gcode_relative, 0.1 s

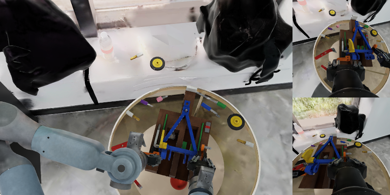R 443 -73 163, 74 11 -66, 14 -99 0, 9. L 351 96 167, 37 -11 -92, 14 -97 17, 62. Camera 129 17 1232, 37 15 -92, 39 -92 0

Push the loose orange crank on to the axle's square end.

T1 G91 G1 X0.0 Y0.0 Z0.0 A0.0 B0.0 C0.0 S0.0
T2 G91 G1 X0.6 Y0.2 Z0.0 A0.0 B0.0 C0.0 S27.1
